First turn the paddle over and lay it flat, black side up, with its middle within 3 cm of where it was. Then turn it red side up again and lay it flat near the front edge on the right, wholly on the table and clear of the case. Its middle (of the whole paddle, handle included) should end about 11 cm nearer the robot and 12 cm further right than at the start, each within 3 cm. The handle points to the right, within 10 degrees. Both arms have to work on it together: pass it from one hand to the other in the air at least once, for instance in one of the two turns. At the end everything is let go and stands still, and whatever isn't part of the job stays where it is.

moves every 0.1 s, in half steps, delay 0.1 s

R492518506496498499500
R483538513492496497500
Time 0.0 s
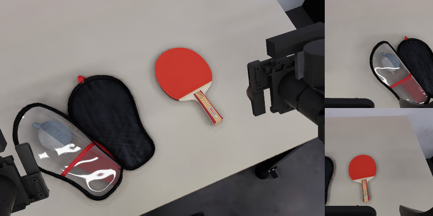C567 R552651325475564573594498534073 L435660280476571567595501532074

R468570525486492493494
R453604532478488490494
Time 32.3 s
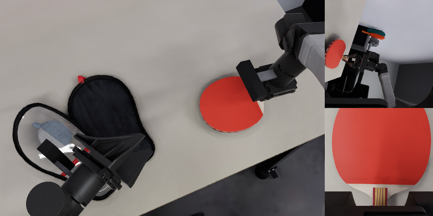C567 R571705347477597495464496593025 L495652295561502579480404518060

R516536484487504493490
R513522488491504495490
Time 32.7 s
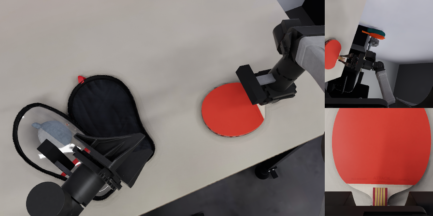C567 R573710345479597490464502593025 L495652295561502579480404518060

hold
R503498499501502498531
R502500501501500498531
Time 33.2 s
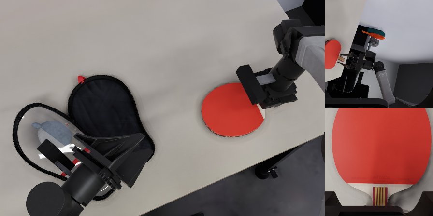C567 R574710345480597490465502594056 L495652295561502579480404518060

hold
hold
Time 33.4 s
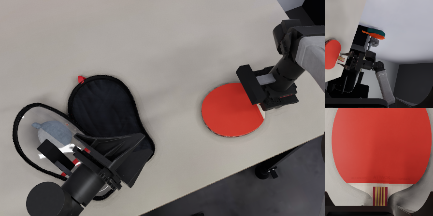C567 R574710345480597490466502594056 L495652295561502579480404518060

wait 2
R497484501
R500470500
R501440496
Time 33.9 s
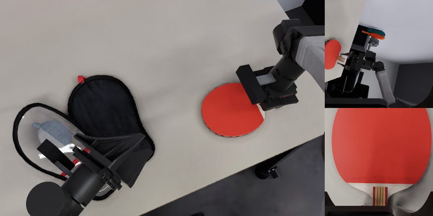C567 R574710344480597489466503594056 L495652295561502579480404518060

R502410494506498502500
R506380489510498501504
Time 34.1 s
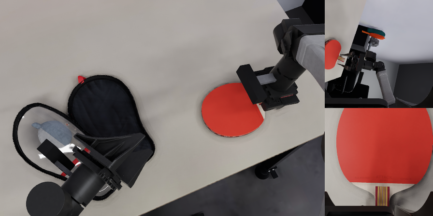C567 R574707344480597488466505594056 L495652295561502579480404518060

R509358480512500502500
R510366478512500502500
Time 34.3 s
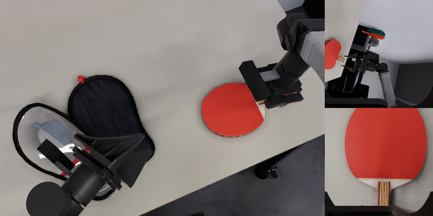C567 R574699343480597490466503594059 L495652295561502579480404518060

R508386477508498501500
R504430482
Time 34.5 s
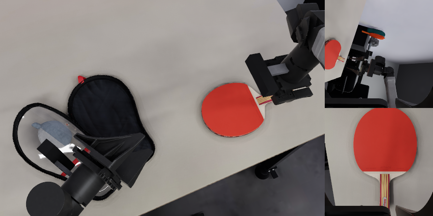C567 R575688341480598493467500594059 L495652295561502579480404518060

R500462487
R500478494
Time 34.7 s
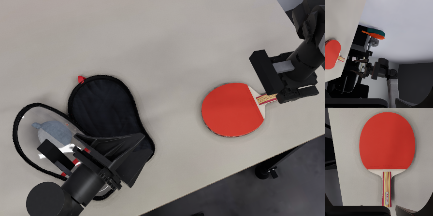C567 R575686340480598491467501594059 L495652295561502579480404518060

R500480500
R499482504506496500500
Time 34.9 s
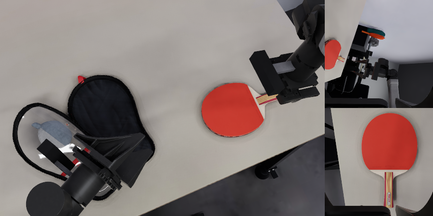C567 R575686339480598491467502594059 L495652295561502579480404518060

R500482506508496501500
R500482506508498501500
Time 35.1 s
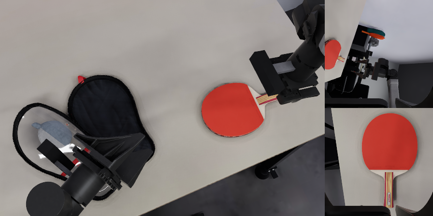C567 R575686339480598491466502594059 L495652295561502579480404518060

R500482506506498500500
R499486504
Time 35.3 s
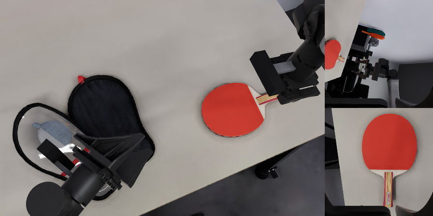C567 R575685339480598492466500594059 L495652295561502579480404518060

R499492502
hold
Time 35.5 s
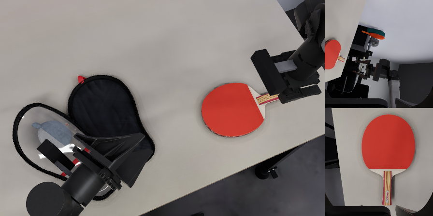C567 R575684340480598493465499594059 L495652295561502579480404518060

hold
hold
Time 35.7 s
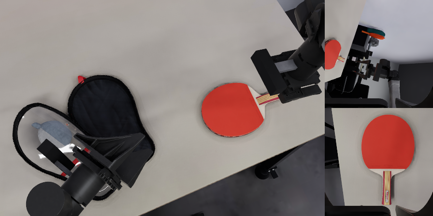C567 R575684340480598493465499594059 L495652295561502579480404518060

hold
hold
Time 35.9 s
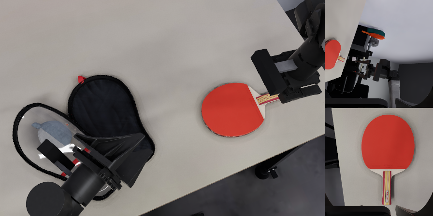C567 R575684340480598493465499594059 L495652295561502579480404518060

hold
hold
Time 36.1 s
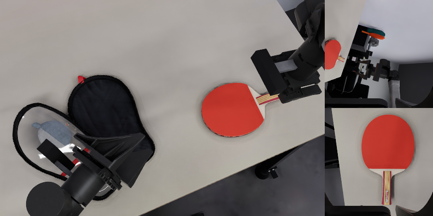C567 R575684340480598493465499594059 L495652295561502579480404518060

hold
hold
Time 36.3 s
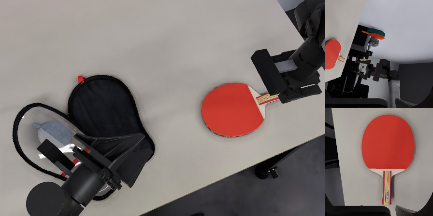C567 R575684340480598493465499594059 L495652295561502579480404518060

hold
hold
